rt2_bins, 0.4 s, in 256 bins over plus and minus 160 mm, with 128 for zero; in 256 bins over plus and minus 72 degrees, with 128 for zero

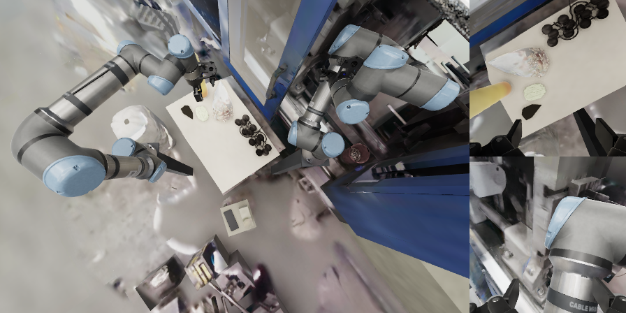R 259 -428 1520, 81 -21 -54, -18 -98 11, 88. L 271 130 1344, 4 -3 -100, -100 -8 -4, 88. Camera -197 -26 2188, 17 0 -99, -2 -100 0

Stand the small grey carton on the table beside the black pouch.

0 128 128 128 128 128 128 0 76 96 107 134 128 106 0
